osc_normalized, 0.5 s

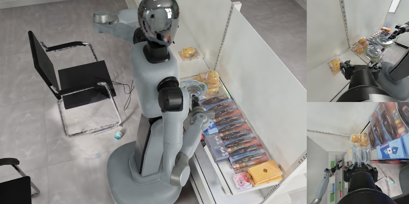R 261 82 143, 26 90 -36, -9 -35 -93, 18. L 260 503 212, 53 -52 -67, -70 -72 -1, 102. Camera -308 -945 1432, 19 62 -76, 96 -29 0

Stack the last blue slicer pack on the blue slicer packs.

[0.059, 0.329, -0.036, -0.011, 0.006, 0.188, 0.80, 0.000, 0.000, 0.000, 0.000, 0.000, 0.000, -1.00]
